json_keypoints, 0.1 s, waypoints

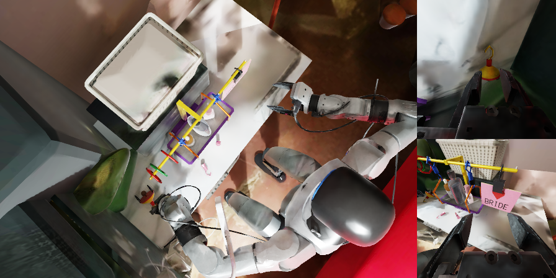R 258 -184 193, 87 35 -35, 37 -93 0, 60. L 333 285 62, 35 29 -89, 7 94 33, 29. Camera 246 141 1170, 8 -11 -99, -78 -63 0
{"right": {"points": [154.2, -225.7, 234.7, 243.5, -146.5, 192.7, 273.4, -221.1, 192.4]}, "left": {"points": [291.0, 250.6, 168.5, 334.7, 308.4, 69.8, 331.4, 262.6, 53.5]}}

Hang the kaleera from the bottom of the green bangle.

{"right": {"points": [154.2, -226.2, 234.4, 243.2, -146.5, 192.3, 273.6, -221.3, 192.5]}, "left": {"points": [292.4, 251.6, 167.5, 335.9, 309.5, 68.8, 333.0, 263.9, 52.7]}}
